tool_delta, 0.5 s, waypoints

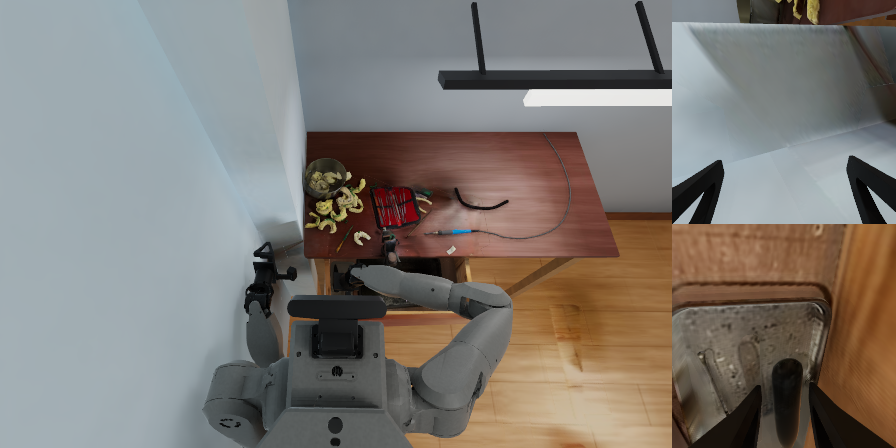R -14 1406 397, -35 93 6, -94 -35 -4, 34. L -251 1152 442, 3 39 92, -2 92 -39, 89. Camera 1278, -2 90 43, 100 2 0

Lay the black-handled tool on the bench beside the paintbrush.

R500501508500500500501 L500500500500500500499
